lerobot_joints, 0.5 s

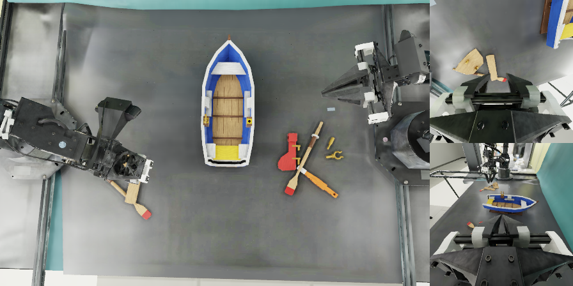R joints -59 -36 72 87 60 -123, 72 -212 175, -13 93 -34, 99 14 2, 2. L joints -16 -13 48 -3 43 -91, -84 204 82, -9 -19 -98, -21 -95 21, 40. Camera -149 -8 816, 18 3 -98, 2 -100 -3
{"right_j1.pos": -58.8, "right_j2.pos": -35.9, "right_j3.pos": 72.3, "right_j4.pos": 86.7, "right_j5.pos": 60.3, "right_j6.pos": -122.5, "right_grip.pos": 3, "left_j1.pos": -16.2, "left_j2.pos": -13.2, "left_j3.pos": 48.5, "left_j4.pos": -2.5, "left_j5.pos": 43.0, "left_j6.pos": -91.4, "left_grip.pos": 52}

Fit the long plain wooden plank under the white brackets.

{"right_j1.pos": -58.8, "right_j2.pos": -35.9, "right_j3.pos": 72.3, "right_j4.pos": 86.7, "right_j5.pos": 60.3, "right_j6.pos": -122.5, "right_grip.pos": 4, "left_j1.pos": -18.6, "left_j2.pos": -7.5, "left_j3.pos": 45.3, "left_j4.pos": -3.9, "left_j5.pos": 48.4, "left_j6.pos": -97.3, "left_grip.pos": 52}
